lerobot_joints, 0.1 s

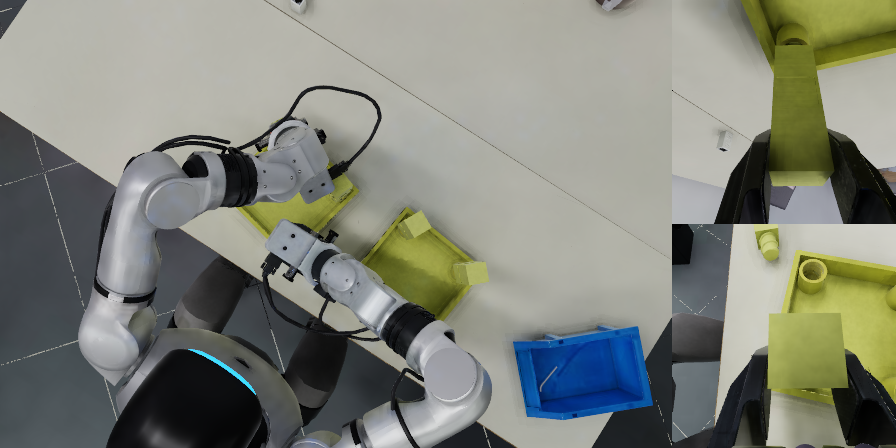R joints -101 -46 108 -23 83 12 5, 208 56 97, -2 70 -71, 100 2 0, 31. L joints -123 35 -129 4 -30 31 -58, 340 143 119, 19 37 -91, -88 47 0, 31. Camera 228 -22 1043, 4 3 -100, 55 -83 0
{"right_j1.pos": -100.9, "right_j2.pos": -46.1, "right_j3.pos": 108.4, "right_j4.pos": -22.9, "right_j5.pos": 82.8, "right_j6.pos": 11.8, "right_j7.pos": 5.4, "right_grip.pos": 38, "left_j1.pos": -122.6, "left_j2.pos": 35.0, "left_j3.pos": -129.0, "left_j4.pos": 3.7, "left_j5.pos": -30.0, "left_j6.pos": 30.5, "left_j7.pos": -58.2, "left_grip.pos": 37}

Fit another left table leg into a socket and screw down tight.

{"right_j1.pos": -100.9, "right_j2.pos": -46.1, "right_j3.pos": 108.4, "right_j4.pos": -22.9, "right_j5.pos": 82.8, "right_j6.pos": 11.8, "right_j7.pos": 5.4, "right_grip.pos": 0, "left_j1.pos": -120.6, "left_j2.pos": 34.5, "left_j3.pos": -129.0, "left_j4.pos": 3.8, "left_j5.pos": -29.9, "left_j6.pos": 31.3, "left_j7.pos": -56.6, "left_grip.pos": 0}
